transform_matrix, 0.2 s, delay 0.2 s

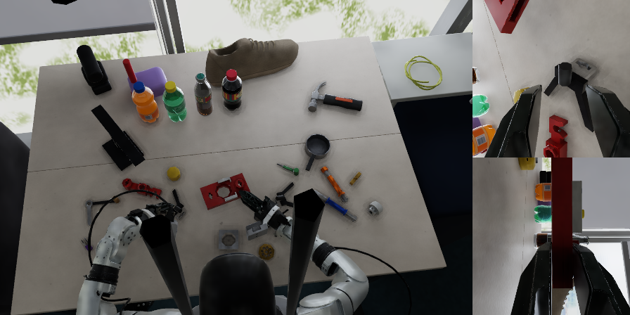R 340 -25 68, 69 73 -2, 1 1 100, 14. L 301 172 78, 44 -52 -73, -73 27 -63, 35. Camera -27 12 1047, 44 -3 -90, -8 -100 -1
right matrix: -0.726 0.015 0.688 0.340 0.688 0.007 0.726 -0.025 0.006 1.000 -0.015 0.068; gripper: 0.014
left matrix: -0.527 -0.726 0.442 0.301 -0.810 0.272 -0.519 0.172 0.257 -0.632 -0.731 0.078; gripper: 0.035

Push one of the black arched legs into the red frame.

right matrix: -0.726 0.014 0.687 0.340 0.687 0.006 0.726 -0.025 0.006 1.000 -0.014 0.068; gripper: 0.000
left matrix: -0.527 -0.727 0.440 0.307 -0.810 0.271 -0.520 0.166 0.259 -0.631 -0.732 0.065; gripper: 0.034
